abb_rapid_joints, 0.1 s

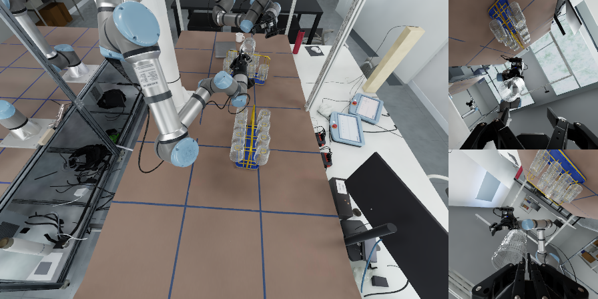R joints 44 -68 116 -162 251 3, 455 -86 452, 3 96 27, -81 18 -56, 8. L joints -61 -137 -90 -40 -223 -38, 556 34 518, -35 -94 0, 81 -31 49, 88. Camera 403 -1122 1004, -2 57 -82, 100 5 1
T_ROB_R: MoveAbsJ [44.0,-68.1,116.2,-161.8,251.5,2.7], vmax, fine, tool0;
T_ROB_R: g_MoveTo 7.7;
T_ROB_L: MoveAbsJ [-61.0,-137.2,-90.1,-40.3,-222.7,-37.5], vmax, fine, tool0;
T_ROB_L: g_MoveTo 87.8;

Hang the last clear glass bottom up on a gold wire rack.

T_ROB_R: MoveAbsJ [42.4,-61.7,117.0,-171.3,261.7,0.9], vmax, fine, tool0;
T_ROB_R: g_MoveTo 0.0;
T_ROB_L: g_MoveTo 87.7;
